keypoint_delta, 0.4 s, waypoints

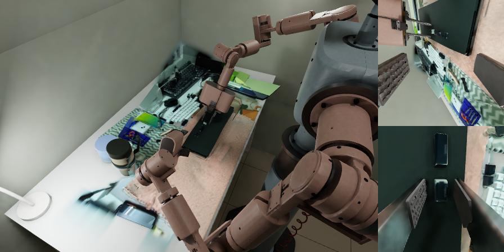R 90 776 859, -30 94 -14, -88 -22 43, 34. L -29 705 645, 29 47 83, -24 88 -42, 82. Camera 822, 0 69 72, 100 0 0

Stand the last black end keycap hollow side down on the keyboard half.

R352497524485496493487492495 L500500500502496502499504498
